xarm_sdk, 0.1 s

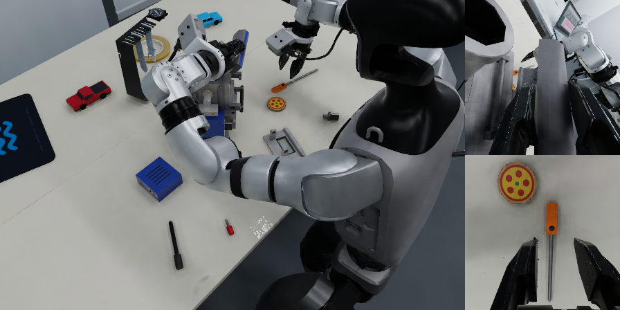R 333 -245 54, 8 26 -96, 97 -25 1, 35. L 339 -51 224, 14 -94 -31, -53 -34 78, 28. Camera -78 437 711, 40 -46 -79, -75 -66 0
right.set_servo_cartesian([333.4, -245.1, 53.5, 179.5, -15.8, 75.6])
right.set_gripper_position(371)
left.set_servo_cartesian([338.6, -51.3, 224.5, 111.6, -33.2, -3.5])
left.set_gripper_position(296)

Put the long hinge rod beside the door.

right.set_servo_cartesian([333.6, -245.1, 53.7, 179.5, -15.8, 75.6])
right.set_gripper_position(383)
left.set_servo_cartesian([338.5, -51.8, 222.8, 111.7, -33.0, -3.8])
left.set_gripper_position(0)
